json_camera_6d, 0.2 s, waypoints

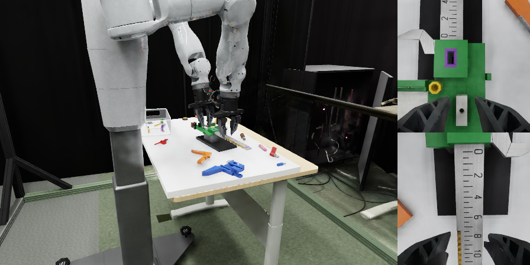R 124 6 1064, -1 94 33, 86 -17 49, 38. L 33 -39 1183, 14 99 9, -85 16 -49, 24. Camera 422, 0 -95 -32
{"right": {"position": [0.124, 0.006, 1.064], "rotation": [-0.518, -0.285, 0.806, 0.855, -0.165, 0.491], "gripper": 0.038}, "left": {"position": [0.033, -0.039, 1.183], "rotation": [0.501, 0.005, -0.866, -0.854, 0.165, -0.493], "gripper": 0.024}}

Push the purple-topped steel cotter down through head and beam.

{"right": {"position": [0.123, -0.019, 1.041], "rotation": [-0.515, -0.281, 0.810, 0.857, -0.165, 0.488], "gripper": 0.039}, "left": {"position": [0.016, -0.078, 1.186], "rotation": [0.461, 0.040, -0.887, -0.876, 0.185, -0.447], "gripper": 0.025}}
